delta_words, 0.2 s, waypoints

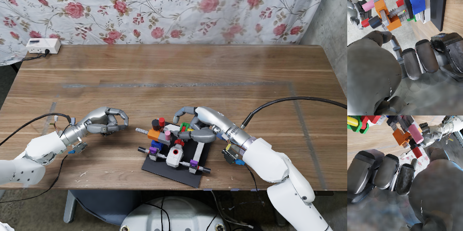R 8 635 375, -83 56 2, -4 -2 -100, 26, tips -51 -136 238, -49 -169 238, -18 -133 140, 0 -134 138, 15 -145 126. L -154 709 426, 94 2 -34, 31 40 86, 0, tips -53 161 210, -55 167 212, -27 150 121, -12 153 121, 8 162 108. Camera 866, 0 84 55, 100 0 0

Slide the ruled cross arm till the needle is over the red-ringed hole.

R right 0 tipaway 0 open 3t500499500i500501500l500500500 L right 20 down 3 near 6 tipright 1i500500500m500500500r500500500
